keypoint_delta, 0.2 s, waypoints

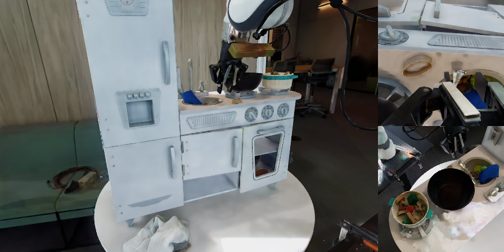R 121 118 746, -12 95 30, -93 0 -37, 38. Camera 176, -1 32 95, 100 4 0

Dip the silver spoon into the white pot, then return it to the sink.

R493531514502500500502500500
